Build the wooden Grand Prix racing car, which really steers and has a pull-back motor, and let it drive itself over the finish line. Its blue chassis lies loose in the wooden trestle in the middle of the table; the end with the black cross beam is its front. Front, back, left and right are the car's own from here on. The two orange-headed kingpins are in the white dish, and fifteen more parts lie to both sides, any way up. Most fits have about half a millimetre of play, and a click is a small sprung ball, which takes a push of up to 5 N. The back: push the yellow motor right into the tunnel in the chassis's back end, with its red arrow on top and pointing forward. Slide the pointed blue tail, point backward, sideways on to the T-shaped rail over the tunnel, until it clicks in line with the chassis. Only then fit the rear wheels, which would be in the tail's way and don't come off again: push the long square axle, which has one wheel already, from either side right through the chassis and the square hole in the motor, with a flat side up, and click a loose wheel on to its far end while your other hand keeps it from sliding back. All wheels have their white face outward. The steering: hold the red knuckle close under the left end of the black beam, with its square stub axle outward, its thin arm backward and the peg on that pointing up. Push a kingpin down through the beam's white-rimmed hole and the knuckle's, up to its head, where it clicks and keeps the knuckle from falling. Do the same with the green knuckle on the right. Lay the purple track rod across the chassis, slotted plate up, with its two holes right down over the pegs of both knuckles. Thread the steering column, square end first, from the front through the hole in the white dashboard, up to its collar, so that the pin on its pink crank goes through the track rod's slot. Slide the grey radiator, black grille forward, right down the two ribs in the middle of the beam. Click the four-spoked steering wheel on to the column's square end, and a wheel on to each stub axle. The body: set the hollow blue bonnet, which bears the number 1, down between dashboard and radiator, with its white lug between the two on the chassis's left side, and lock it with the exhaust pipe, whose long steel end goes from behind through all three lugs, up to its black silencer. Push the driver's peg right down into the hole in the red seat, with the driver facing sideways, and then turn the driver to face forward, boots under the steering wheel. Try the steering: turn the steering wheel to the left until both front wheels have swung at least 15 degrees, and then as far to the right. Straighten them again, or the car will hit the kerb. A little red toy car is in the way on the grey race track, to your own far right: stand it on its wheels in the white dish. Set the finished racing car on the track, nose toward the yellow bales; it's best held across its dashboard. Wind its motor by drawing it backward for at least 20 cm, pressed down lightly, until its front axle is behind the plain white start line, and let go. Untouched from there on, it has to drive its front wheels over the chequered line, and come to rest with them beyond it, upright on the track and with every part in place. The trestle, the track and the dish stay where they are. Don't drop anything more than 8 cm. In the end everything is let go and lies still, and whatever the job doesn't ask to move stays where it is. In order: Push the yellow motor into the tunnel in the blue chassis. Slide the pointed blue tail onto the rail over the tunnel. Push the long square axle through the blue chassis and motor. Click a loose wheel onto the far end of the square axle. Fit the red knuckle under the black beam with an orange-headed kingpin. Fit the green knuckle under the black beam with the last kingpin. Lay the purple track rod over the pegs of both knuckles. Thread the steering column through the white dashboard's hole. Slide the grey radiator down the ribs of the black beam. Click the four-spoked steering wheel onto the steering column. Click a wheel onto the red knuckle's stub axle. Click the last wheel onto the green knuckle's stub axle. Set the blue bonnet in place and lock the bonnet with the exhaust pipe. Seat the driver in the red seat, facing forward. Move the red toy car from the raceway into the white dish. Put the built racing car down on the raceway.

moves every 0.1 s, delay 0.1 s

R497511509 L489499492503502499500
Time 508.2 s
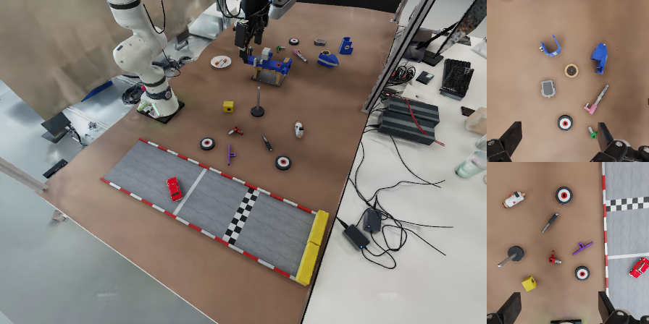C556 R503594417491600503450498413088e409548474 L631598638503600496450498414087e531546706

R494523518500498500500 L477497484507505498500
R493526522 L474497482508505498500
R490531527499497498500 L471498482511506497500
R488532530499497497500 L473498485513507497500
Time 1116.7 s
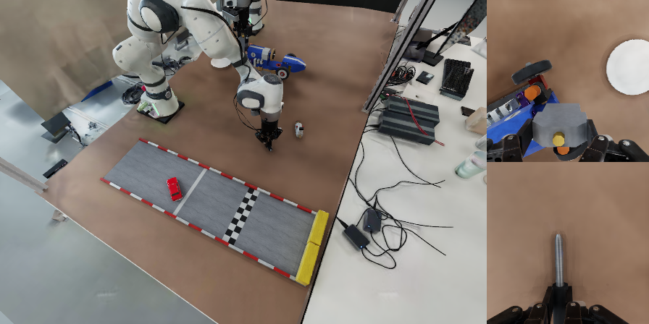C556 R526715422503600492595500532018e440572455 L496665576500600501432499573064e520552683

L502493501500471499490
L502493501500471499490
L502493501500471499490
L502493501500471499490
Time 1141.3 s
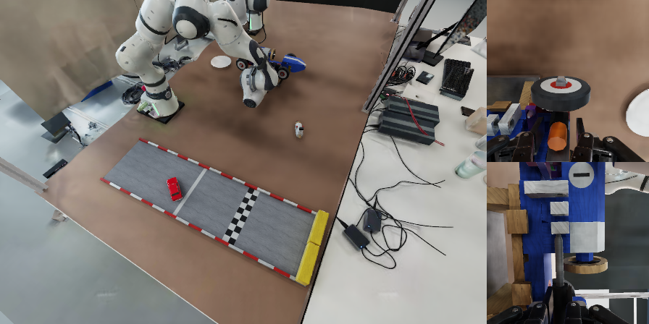C556 R541685547541500591500400500018e453582469 L497683563510597524408499540041e525575654

L500504497
L500504497
L500503497499500500460
L500503497499500500460
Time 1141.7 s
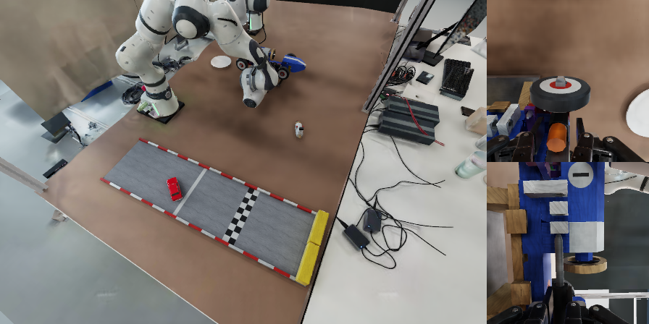C556 R541685547541500591499400500018e453582469 L497683563509597523408499540038e525575654

L500503497500500500462
L500502498500500500472
L499502499500500500477
L499502499500500500477
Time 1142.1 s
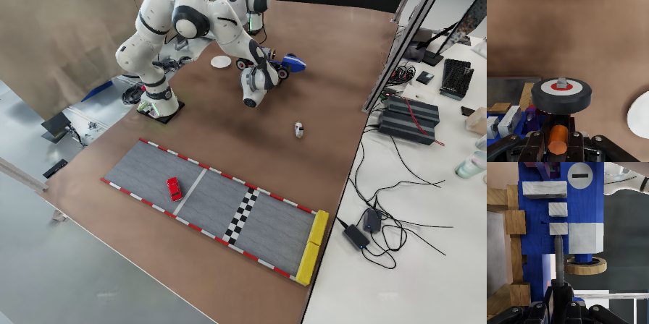C556 R541685547540500591499400500018e453581469 L497683562509597523408499540023e525575654

L499502499500500500477
R501500498 L499502499
R501500498 L499502499
R501500498 L499502499
L499502499
L499502499
L499502499
L499502499
L499502499
L499502499
L499502499
L499502499
L499502499
L499502499
L499502499
L499502499
L499502499
L499502499
L499502499
R498498501 L499502499
R496497501 L499502499
R493497502 L499502499
R491498504 L499502499
R489498504 L499502499
R488499504 L499502499
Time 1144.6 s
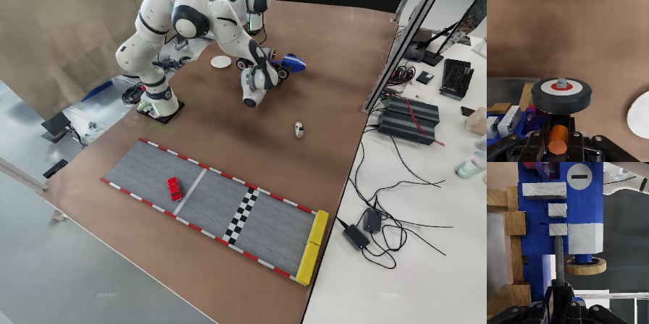C556 R540685547540500592500400500018e453581469 L497683562509597523408499540023e525575654

R487499504 L499502499
R488498504 L499502499
R487499504499500499490 L499502499
R486499505 L499502499
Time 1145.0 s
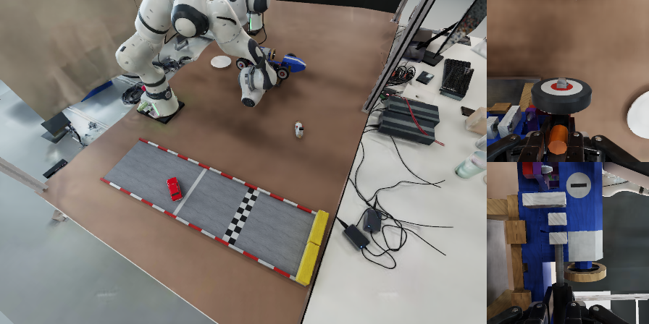C556 R537685548540501592501400500018e452580469 L497683562509597523408499540023e525575654

R488498504 L499502499
R488498504 L499502499
R488499504 L499502499
R489499504 L499502499
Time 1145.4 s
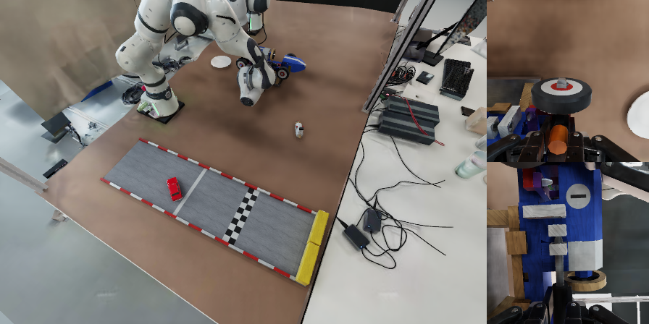C556 R535685549539501592502400500018e452579470 L497683562509597523408499540023e525575654

R488499504 L499502499
R488499504 L499502499
R488499504 L499502499
R488499504 L499502499
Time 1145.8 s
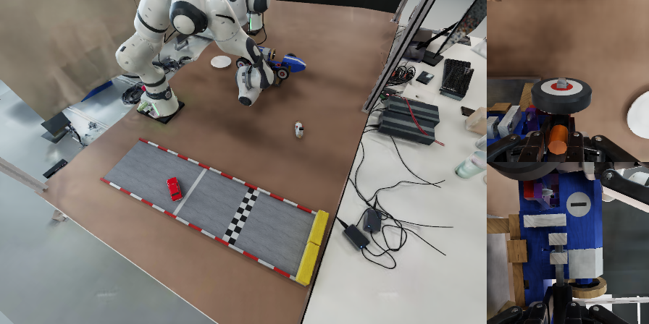C556 R533685550539501592502400501018e451579470 L497683562509597523408499540023e525575654

R487499505 L499502499
R487499505 L499502499
R485499506 L499502499
R484499506 L499502499
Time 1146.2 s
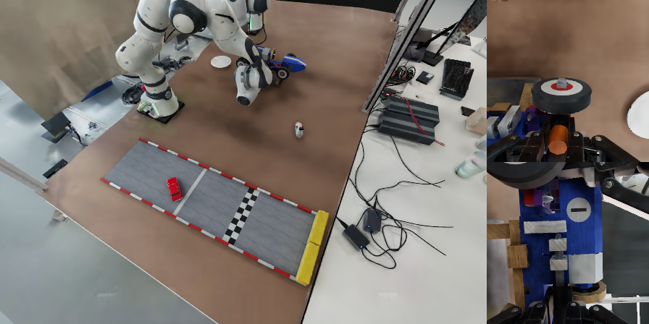C556 R531685551540501592502400501018e451578470 L497683562509597523408499540023e525575654

R485499506 L499502499
R485499506 L500502499
R485499507 L501502498
R485500507 L501502498
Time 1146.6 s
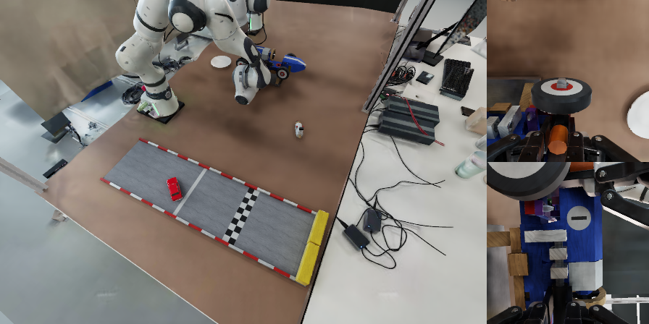C556 R530685551540501592501400501018e450577470 L497683562509597523408499540023e525575654

R484500508500499498490 L502501498
R483500508 L503501498
R484500508 L503501498
R485500508 L503501498
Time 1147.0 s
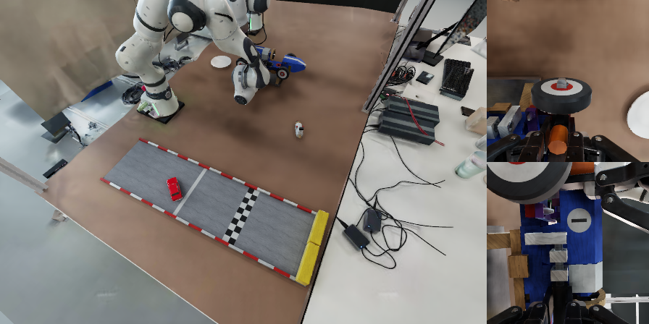C556 R529685551540501591501400501018e450577470 L497683562509597523408499540023e525575654

R485500507 L503501498
R485500507 L503501498
R487500507 L503501498
R493500504 L503501498
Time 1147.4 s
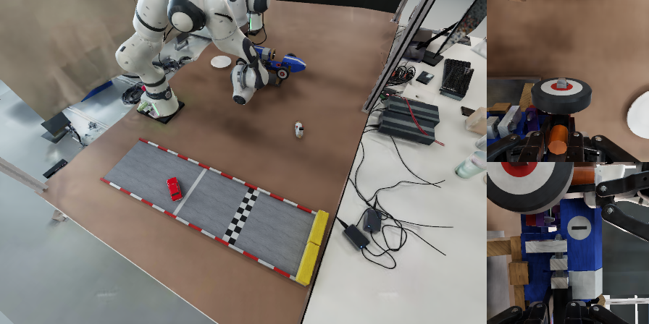C556 R527685552540500591500400500018e450577470 L497683562509597523408499540023e525575654

R493500504 L503501498
R493500504 L503501498
R496500502 L501501499
R500500499500500500490 L500500500
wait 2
R500500499500500500514 L500500500500500500517
R500500499500500500512 L500500500500500500517
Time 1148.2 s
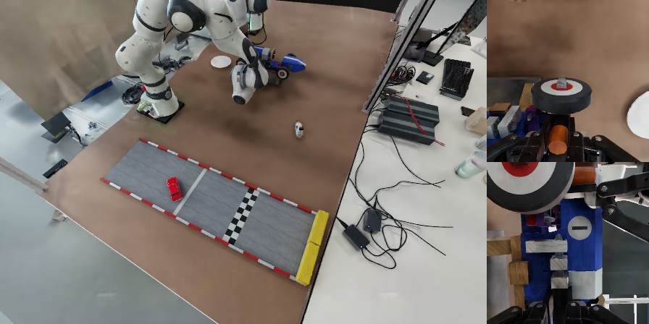C556 R527685552540500591500400500018e450577470 L497683562509597523408499540023e525575654

R500500499500500500512 L500500500500500500517
R502499498500500499505 L499499500500500500510
R505498496 L499497499
R506498495 L499496499
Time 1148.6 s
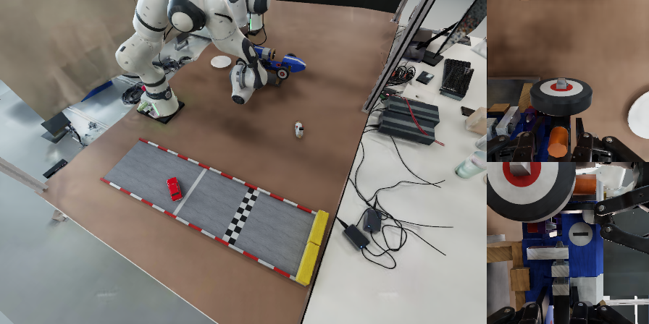C556 R526685553540500592500400500030e450577470 L497684563509597523409499540040e525576654

R505499496 L500496499
R504500498 L500497499
R503501500 L501497500
R502501501 L501498500
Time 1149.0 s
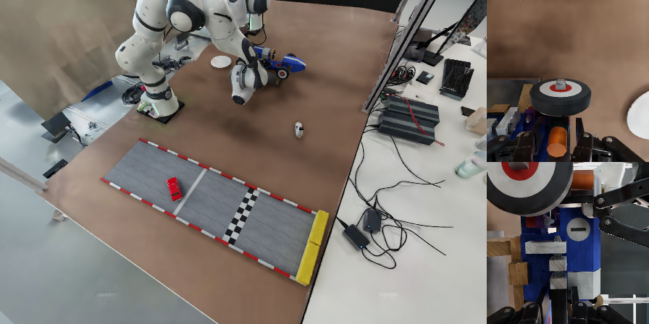C556 R526684552541500591499400500030e449576470 L497684562509597523409499540040e525575654

R502501501 L501498501
R502502501 L501499501
R501502501 L501499501
R494502487 L499485498
R488503474 L498472495
R486502469 L497468495
R486500460499499499540 L497462496500500497540
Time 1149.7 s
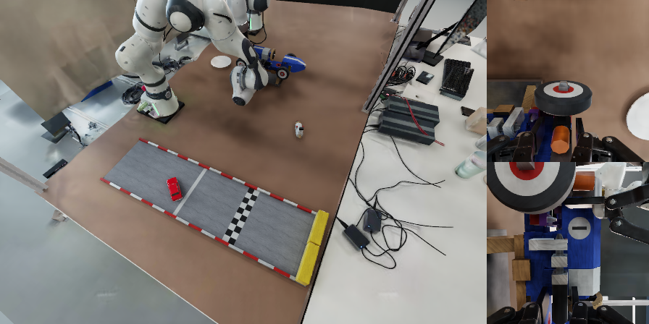C556 R526685548539500592498400501030e449576468 L497679560509597521408500540040e525575654

R487498456497498497540 L497460496499499495540
R488496452496497495540 L496458495498499493540
R494495451492494491540 L499455492493498489535
R500494451489491487538 L502453490489497485526
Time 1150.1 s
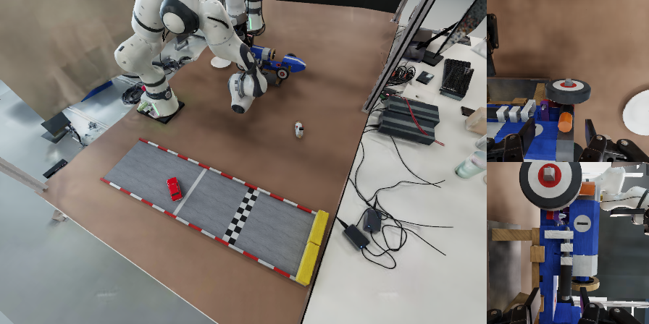C556 R523686534536502593494400504059e447576464 L496668557513598516408506539071e522572657

R504494466491493489529 L504466494492497488517
R509494468490492487521 L507465493489497487507
R510496468488491485512 L511465491487496487500
R512498462486489483500 L514462488483496486500
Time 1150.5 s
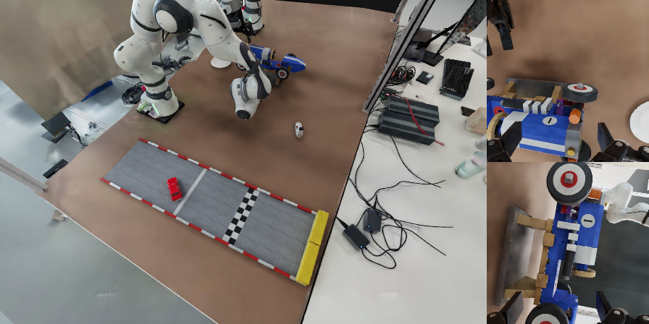C556 R524685522528508596480403514088e445575461 L496656552525597505409522534087e518567661

R515498456485488482500 L513459486480496487500
R516497455485488482500 L514458485478496489500
R517498455485488482500 L515458485477496491500
R518499456485487482500 L517459485476496493500
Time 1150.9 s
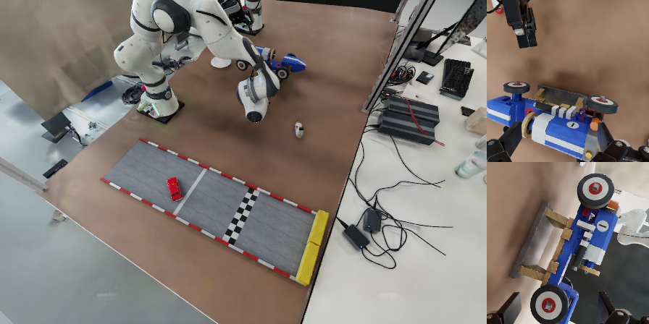C556 R528685509519520596461412526088e445575460 L499642545535593486410538524087e516562666

R519500457485487482500 L517461486476496495500
R520502457484487483500 L517466488480497496500
R521504458484487483500 L516471491484498498500
R522506459484486484500 L513483496490498499500
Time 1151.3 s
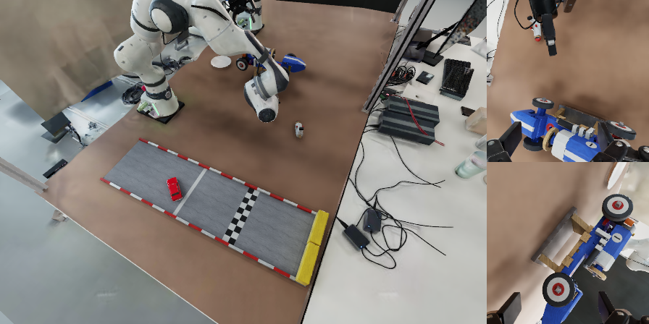C556 R533683496511534593443425534088e445575459 L502630539540586467412545511087e515557673

R523507459484486484500 L510494500494499499500
R524508460483486485500 L506501503
R524509460483486485500 L504505503
R525510460482486486500 L503505503
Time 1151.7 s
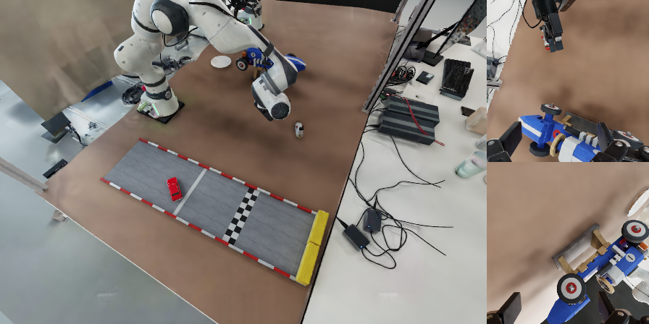C556 R538684483505549587427442537088e446577458 L504627538540584464412546509087e515555676

R526510460482486486500 L504504503
R528511459481486486500 L503503503
R529512459481486486500 L502501503
R530513459480486487500 L501500502
